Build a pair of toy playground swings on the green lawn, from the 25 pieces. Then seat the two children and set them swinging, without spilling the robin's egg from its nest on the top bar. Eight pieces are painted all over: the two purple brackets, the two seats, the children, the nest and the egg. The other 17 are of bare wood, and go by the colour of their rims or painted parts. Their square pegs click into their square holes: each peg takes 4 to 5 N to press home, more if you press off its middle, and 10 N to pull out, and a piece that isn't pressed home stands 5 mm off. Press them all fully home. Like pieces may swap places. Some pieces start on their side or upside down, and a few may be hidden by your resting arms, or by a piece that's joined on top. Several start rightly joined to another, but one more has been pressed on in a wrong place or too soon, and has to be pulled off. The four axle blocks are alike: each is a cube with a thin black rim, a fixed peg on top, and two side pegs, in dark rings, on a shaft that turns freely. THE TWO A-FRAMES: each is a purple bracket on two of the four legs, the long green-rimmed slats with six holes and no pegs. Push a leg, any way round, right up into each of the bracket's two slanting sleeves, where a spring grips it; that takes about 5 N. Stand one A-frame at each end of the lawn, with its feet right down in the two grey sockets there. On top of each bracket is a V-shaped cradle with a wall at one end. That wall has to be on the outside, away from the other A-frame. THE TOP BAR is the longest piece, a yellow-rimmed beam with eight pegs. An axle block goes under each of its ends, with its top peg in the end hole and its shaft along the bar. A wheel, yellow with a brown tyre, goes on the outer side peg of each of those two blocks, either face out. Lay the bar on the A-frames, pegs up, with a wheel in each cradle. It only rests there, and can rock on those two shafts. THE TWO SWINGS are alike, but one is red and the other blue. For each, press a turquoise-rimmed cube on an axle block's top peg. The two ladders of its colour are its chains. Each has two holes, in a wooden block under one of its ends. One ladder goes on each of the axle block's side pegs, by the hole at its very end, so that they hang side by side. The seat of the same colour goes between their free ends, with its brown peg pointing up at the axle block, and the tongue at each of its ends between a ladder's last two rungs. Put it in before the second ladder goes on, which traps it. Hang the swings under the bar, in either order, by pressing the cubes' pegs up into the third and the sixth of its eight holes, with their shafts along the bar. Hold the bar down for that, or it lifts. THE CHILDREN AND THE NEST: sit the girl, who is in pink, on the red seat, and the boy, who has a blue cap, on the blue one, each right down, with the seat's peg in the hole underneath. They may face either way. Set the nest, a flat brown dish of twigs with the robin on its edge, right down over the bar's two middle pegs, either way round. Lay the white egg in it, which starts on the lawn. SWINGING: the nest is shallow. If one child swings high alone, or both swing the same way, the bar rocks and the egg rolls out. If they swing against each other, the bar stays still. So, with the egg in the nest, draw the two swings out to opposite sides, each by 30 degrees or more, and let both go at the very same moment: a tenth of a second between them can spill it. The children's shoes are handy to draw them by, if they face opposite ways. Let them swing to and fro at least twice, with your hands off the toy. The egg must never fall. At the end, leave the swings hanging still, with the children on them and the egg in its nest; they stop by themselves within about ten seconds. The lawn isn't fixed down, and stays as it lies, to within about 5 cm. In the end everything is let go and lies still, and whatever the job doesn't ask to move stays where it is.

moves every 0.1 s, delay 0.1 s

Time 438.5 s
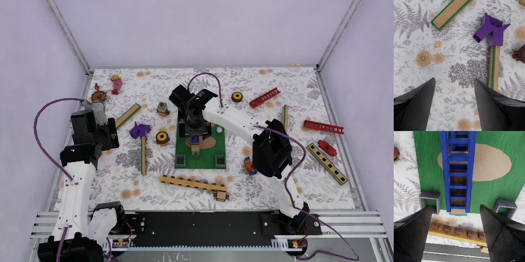C560 R494716366493596526599504510064 L417697357490567573599501512053

R502514498500501493500 L500494506504502501500
R502513498500500493500 L500496504
R502513497499500493500 L499497502
R501513497499500494500 L499498502
R501513497499500494500 L499498502
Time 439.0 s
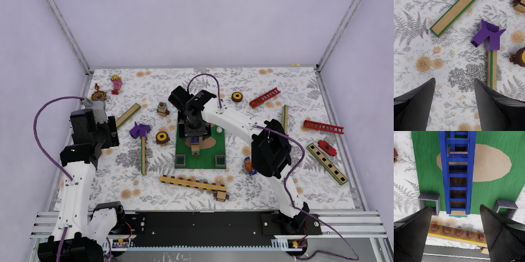C560 R494716366494596526600504509064 L417696358491566575599501511053

R501513497499500494500 L499498502
R501513497499500494500 L499498502
R501513497499500494500 L499498502
R501512497499500494500 L499498501
R502507498499500496500
hold
R502497501
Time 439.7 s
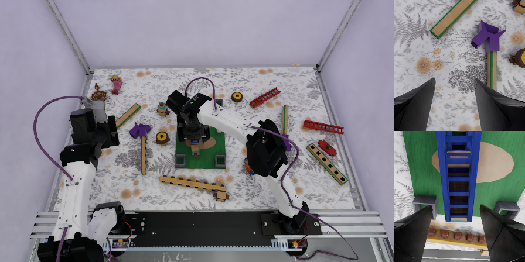C560 R494720365499597525600499509064 L417696359491565575599501510053

R501496501
R501496501
R501496501
R501496501
R501496501
R501497501
R501497501
R501498501
R501498501
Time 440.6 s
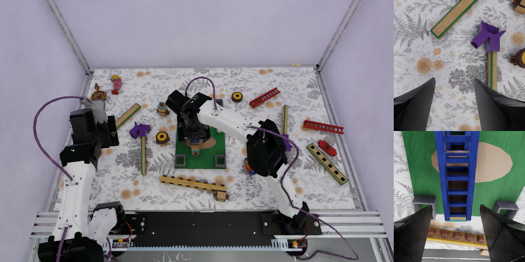C560 R494720365499597525600499509064 L417696359491565576599501511053

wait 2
R502506503501499500500
R504513506
R504520507501498500500
R503525507
R501524506501497501500
R501521507502497501500
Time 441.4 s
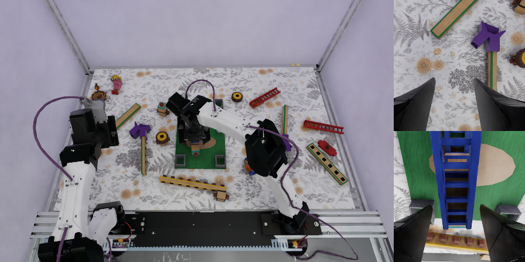C560 R494724365499597526600499510064 L417696359491565576599501511053

R502520507501497501500
R502518507
R502517507
R503518506
R504518504
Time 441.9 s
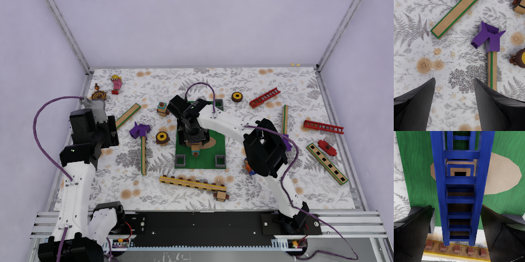C560 R494727366497596527599500511064 L417696359491565576599501511053

R504518504
R504517504
R505515503
R505514503
R506513502
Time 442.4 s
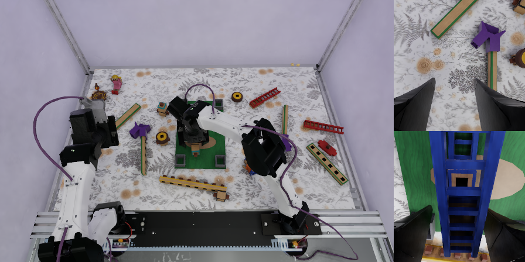C560 R493729367497596527599500511064 L417696359491565576599501511053

R505512502
R506512502
R506511502
R506511501
R506511501
R506512501
R506511501
R506511501
R506511501
R506511501
R506511502
R506511502
R506511501
R506511501
R506511501
R506511502
R505511502
R504509501
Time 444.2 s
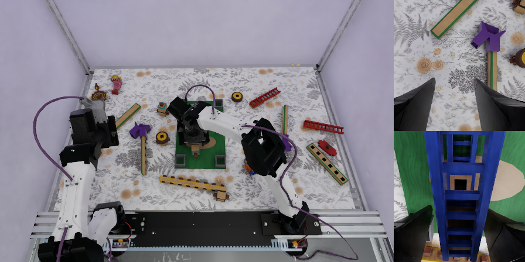C560 R494730367497596527599500511064 L417696359491565576599501511053

R503507501
R503507500
R503507500
R503507500
R502506500
R502506500
R502505500
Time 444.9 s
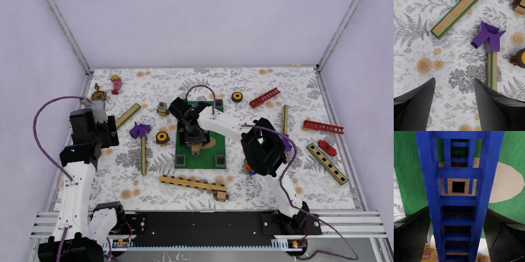C560 R494731367497596527599500511064 L417696359491565576599501511053

R502505501
R502505500
R502504500
R501504500
R500503500
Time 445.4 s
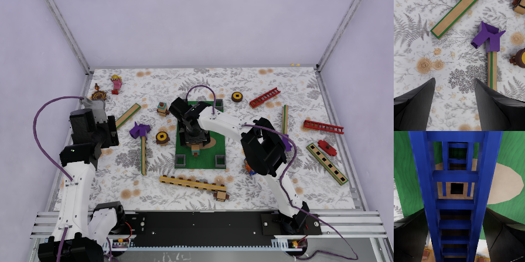C560 R495732367498596527599499512064 L417696359491565576599501511053

R500503500
R500503500
R500502500
R500502500
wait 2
R500502499499500500460
R500502499499500500460
R500501499499500500460
R500501499499500500468
R500501499499500500468
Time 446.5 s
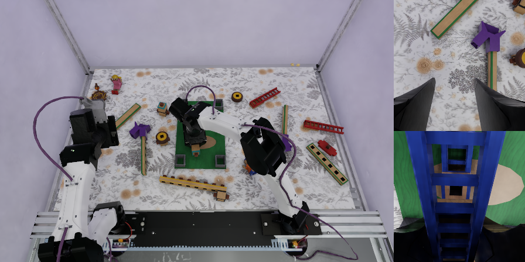C560 R495732367498596527599499512032 L417696359491565576599501511053

R500501499499500500468
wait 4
R500494500
R500486499
R500474499500498500490
R501462499500496500490
R505458503501489501490
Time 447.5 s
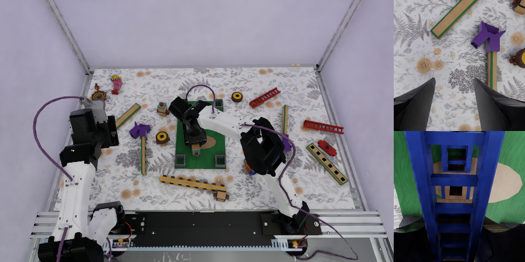C560 R495730367499597525599498513032 L417696359491565576599501511053

R510458506502482501490
R520465508502477501490
R525464511503474501490
R529463514504472503490
R532465514504470503490
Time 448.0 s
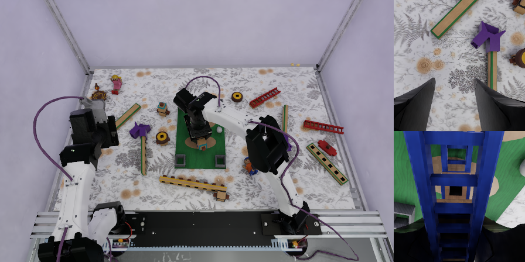C560 R502724371495598522594497535032 L417696359491565576599501511053

R535471514504469503490
R535475516504468504490
R535478518504468504490
R535478520505468505490
R521478515506475505490
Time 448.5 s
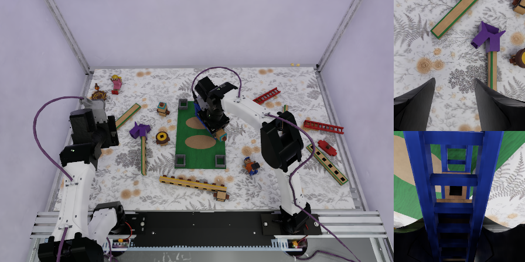C560 R519722378489598515578499562032 L417696359491565576599501511053

R521478514506475505490
R522478514506474505490
R517479511506478505490
R524480513506478505490
R530481513505476504490
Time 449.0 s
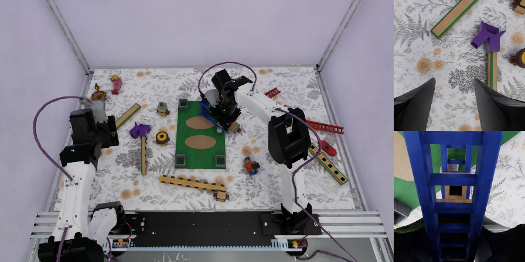C560 R529722384484598513561500579032 L417696359491565576599501511053

R522480510505479504490
R525481511504478504490
R526482512504476504490
R518482509503479504490
R523483513504478504490
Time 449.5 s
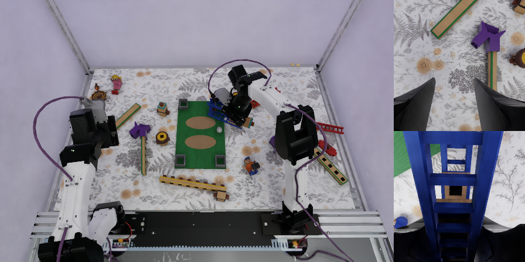C560 R542722389480598509542500591032 L417696359491565576599501511053

R525487515503475503490
R516491511502479503490
R522495512501478503490
R524496511500475503490
R528496514500471503490
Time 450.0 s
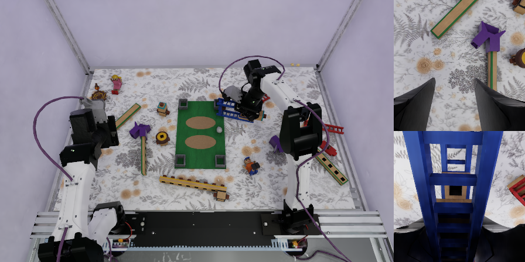C560 R553722395478597505520500598032 L417696359491565576599501511053

R532497516501470503490
R530499512500469503490
R526500509500468503490
R519503506499468503490
R515505504499469503490
